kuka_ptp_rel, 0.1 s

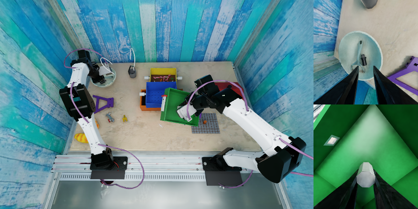R joints 31 73 66 -51 -21 -98, 242 -90 211, 24 56 -79, 64 53 56, 26. L joints 15 128 115 -53 11 80, 522 412 115, 43 -8 -90, -84 -40 -37, 32. Camera -108 22 852, 49 3 -87, 1 -100 -2

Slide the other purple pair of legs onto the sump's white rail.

R: GRIP(0.0)
L: PTP_REL {A1 -0.10, A2 -1.84, A3 -2.79, A4 0.28, A5 -0.50, A6 -3.90}
L: GRIP(32.1)
